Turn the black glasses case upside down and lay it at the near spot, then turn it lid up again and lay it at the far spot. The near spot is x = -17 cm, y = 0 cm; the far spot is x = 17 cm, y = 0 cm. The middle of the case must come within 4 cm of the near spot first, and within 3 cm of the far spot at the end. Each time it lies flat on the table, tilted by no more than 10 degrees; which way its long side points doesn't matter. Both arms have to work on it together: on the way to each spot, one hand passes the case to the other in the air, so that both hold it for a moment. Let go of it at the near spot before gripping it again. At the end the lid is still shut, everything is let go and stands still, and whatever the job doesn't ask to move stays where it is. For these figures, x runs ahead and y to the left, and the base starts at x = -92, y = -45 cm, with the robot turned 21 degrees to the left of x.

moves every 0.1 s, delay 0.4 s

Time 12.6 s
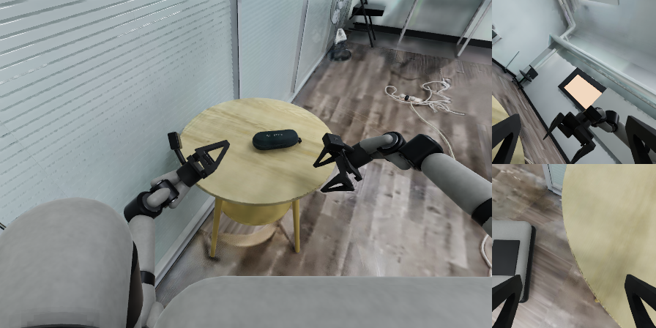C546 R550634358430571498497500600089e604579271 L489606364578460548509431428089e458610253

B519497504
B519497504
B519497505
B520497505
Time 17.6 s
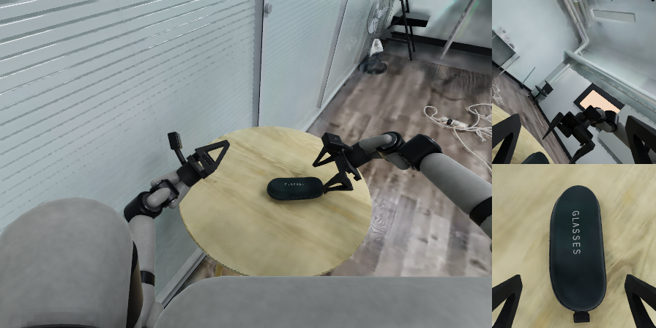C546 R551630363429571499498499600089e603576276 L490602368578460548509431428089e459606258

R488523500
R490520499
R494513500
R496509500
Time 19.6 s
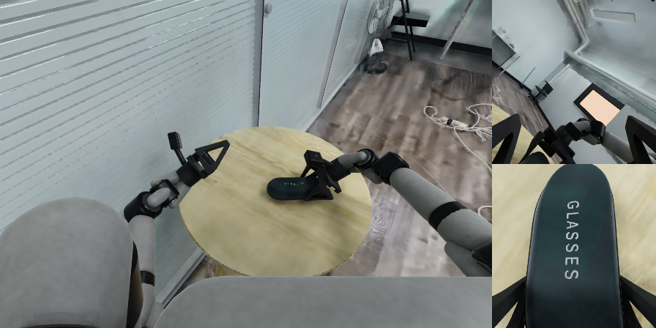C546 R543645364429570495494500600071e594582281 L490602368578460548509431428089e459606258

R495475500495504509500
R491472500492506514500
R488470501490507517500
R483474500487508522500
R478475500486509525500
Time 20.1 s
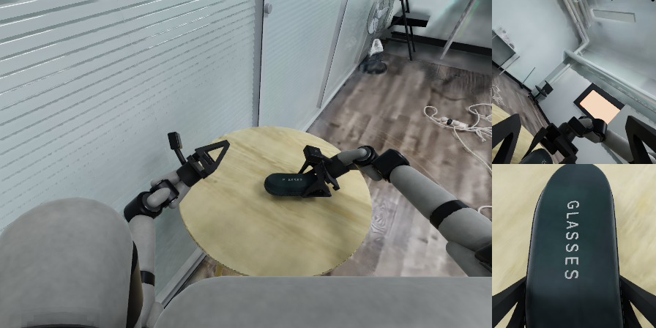C546 R540639364424565495496503600071e595582280 L490602368578460548509431428089e459606258

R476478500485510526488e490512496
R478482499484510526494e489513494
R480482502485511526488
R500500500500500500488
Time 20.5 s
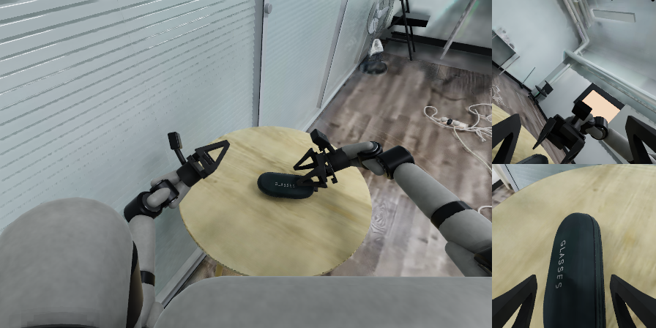C546 R532626365406535498506522597061e593585279 L490602368578460548509431428089e459606258

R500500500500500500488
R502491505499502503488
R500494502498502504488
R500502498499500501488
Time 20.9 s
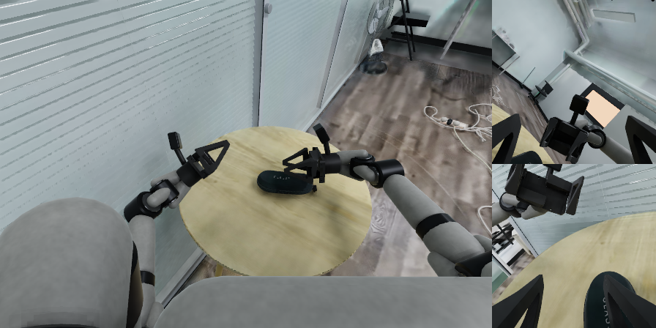C546 R526623365401515502507535593043e589588278 L490602368578460548509431428089e459606258

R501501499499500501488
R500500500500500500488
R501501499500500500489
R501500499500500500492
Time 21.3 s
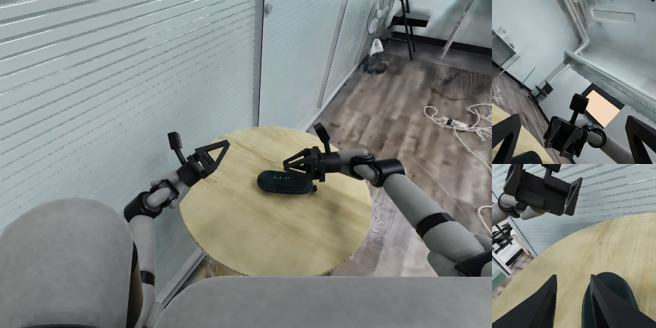C546 R527620366401513503507535593025e589588278 L490602368578460548509431428089e459606258

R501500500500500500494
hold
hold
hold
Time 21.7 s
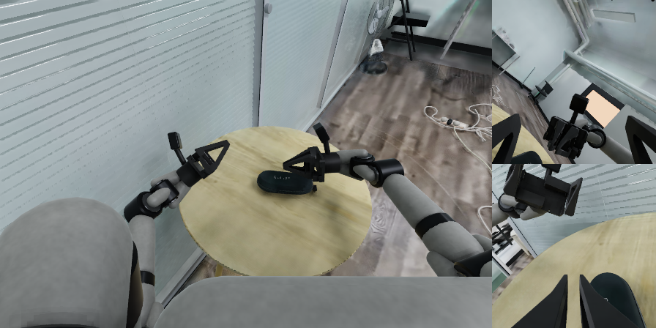C546 R527620366401513503507536593002e589588278 L490602368578460548509431428089e459606258

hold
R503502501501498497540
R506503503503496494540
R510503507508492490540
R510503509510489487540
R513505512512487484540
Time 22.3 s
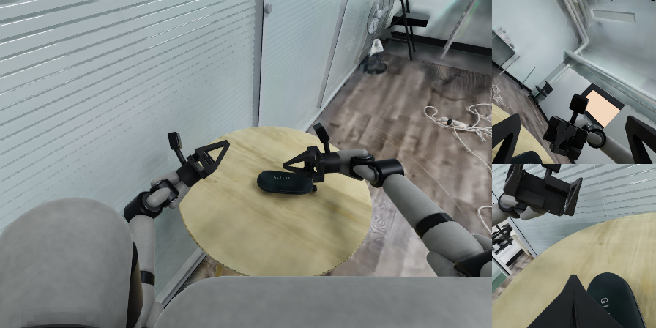C546 R527621366401514502507536593011e589587279 L490602368578460548509431428089e459606258

R515505513514485481532
R516505515515484480516e494467531
R515504515515484480506e490465531
R514503515513486482500
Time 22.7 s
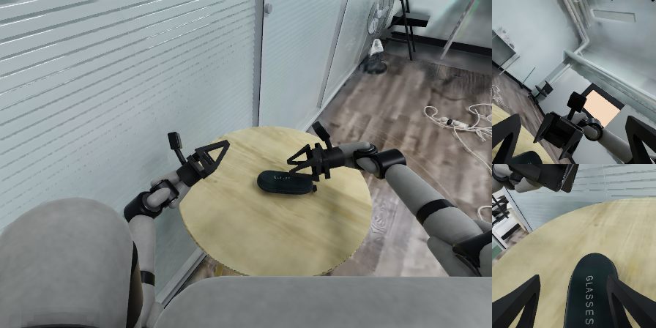C546 R533625369406532493500523597074e588581286 L490602368578460548509431428089e459606258

R513502513511488485500
R507501509508491490500
R506501506506494492500
R503499504503497496500e496487507
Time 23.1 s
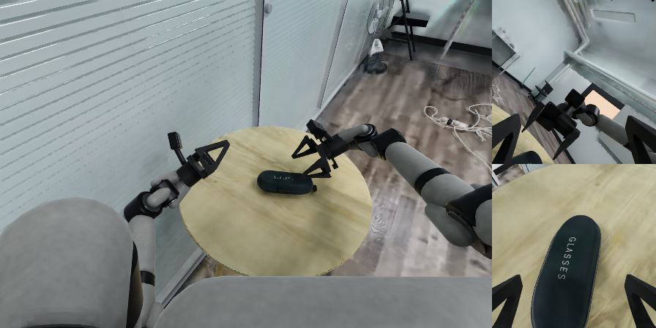C546 R540629374422560483484506598090e585571296 L490602368578460548509431428089e459606258

R500497502e498490506
R499497502
R499497503
R500498503
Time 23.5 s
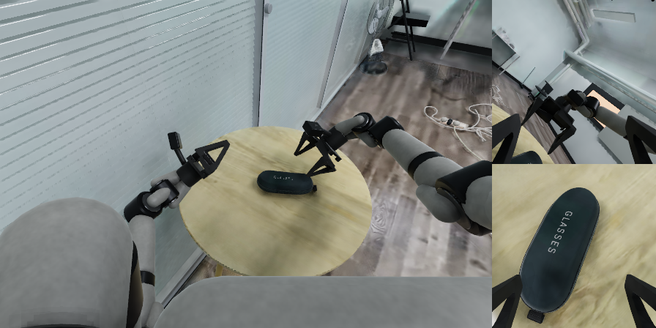C546 R543631376432570481474501597090e582567301 L490602368578460548509431428089e459606258

R501498503
R500498503
R500498502
R500497502
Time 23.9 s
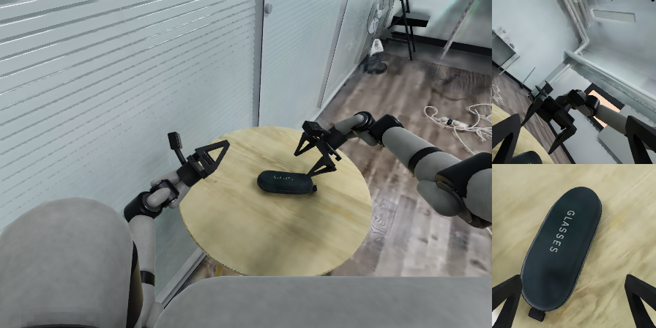C546 R542631376432570480474502597090e581565302 L490602368578460548509431428089e459606258

R501498502
R499498503
R500499502
R501498503
R501498503
R501499502
